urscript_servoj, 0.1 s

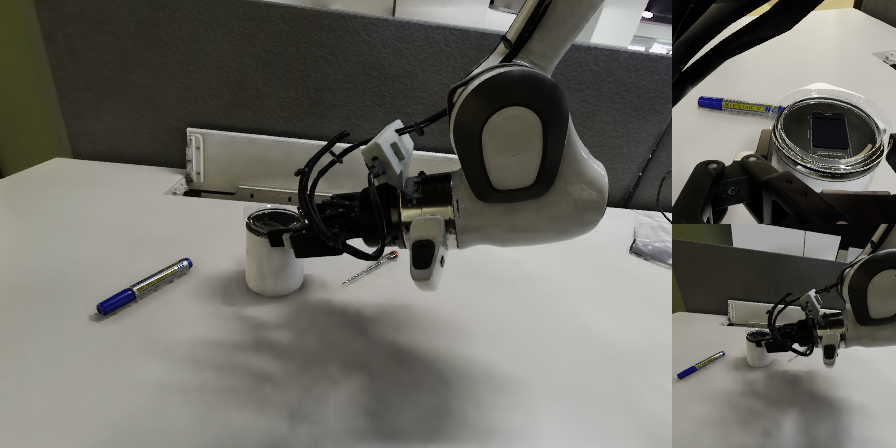R joints -15 46 21 -128 107 126 5, 503 253 99, 34 88 -34, 93 -36 0, 83. Camera 100 223 311, 89 -8 -45, -4 -99 11
servoj([-0.2654, 0.8093, 0.3649, -2.2257, 1.8598, 2.1977, 0.0856])
rq_move(13)

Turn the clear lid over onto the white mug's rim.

servoj([-0.2654, 0.8064, 0.3670, -2.2285, 1.8611, 2.1957, 0.0851])
rq_move(56)
